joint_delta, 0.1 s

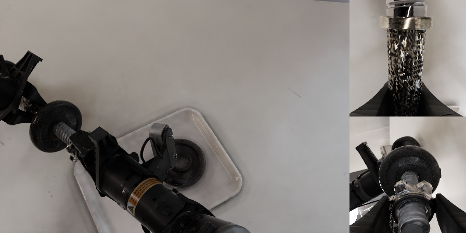R joints 48 117 -58 0 -41 97, 312 146 114, 55 79 -29, -27 -16 -95, 45. L joints 6 112 -73 -35 53 -30, 396 262 63, 16 -42 -90, 82 -45 35, 23. Camera 92 -18 647, 48 5 -88, 11 -99 0

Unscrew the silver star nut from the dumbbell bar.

R505504507515483121491 L500500500500500500477
